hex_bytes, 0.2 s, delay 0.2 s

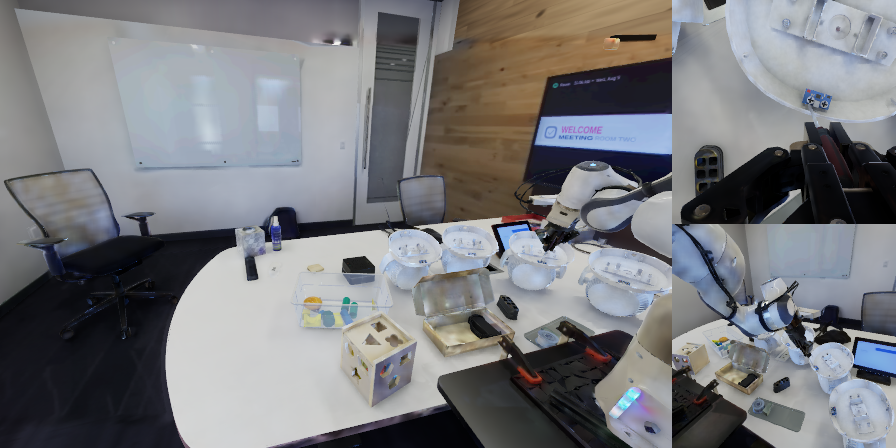R 797 404 910, 17 91 37, 98 -12 -16, 14. Camera 655, 1 35 94, 100 -3 0

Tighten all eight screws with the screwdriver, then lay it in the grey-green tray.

80280F7FE7FA805CE1FFF
